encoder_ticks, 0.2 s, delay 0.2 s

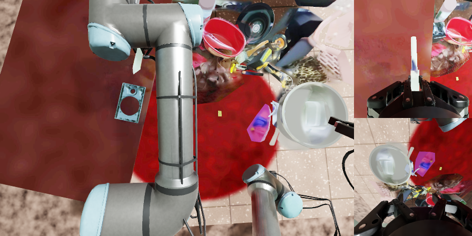R joints 45 -127 111 -95 -71 -41, 372 -310 412, 47 0 -88, 0 100 0, 87. L joints 88 -64 55 -80 -90 -169, 676 365 339, -1 1 -100, -22 -98 -1, 27. Camera 373 246 896, 6 -2 -100, -5 -100 1
2561,609,3308,969,1243,1577,87,3051,1325,2671,1133,1029,125,27

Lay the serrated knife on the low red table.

2561,609,3308,969,1243,1577,87,3069,1332,2697,1102,1029,142,5
